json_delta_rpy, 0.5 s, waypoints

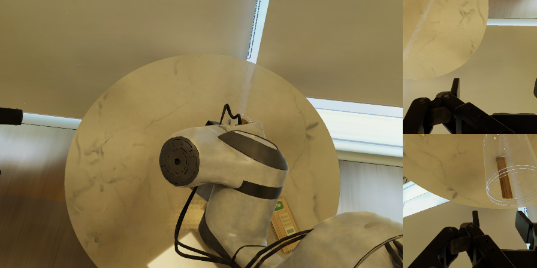R 430 -98 244, 52 -30 -80, 51 86 1, 49. L 349 366 399, 46 0 -89, 0 100 0, 88. Camera 70 -48 969, 45 6 -89, 13 -99 0

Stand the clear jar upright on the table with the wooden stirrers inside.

{"done": true}
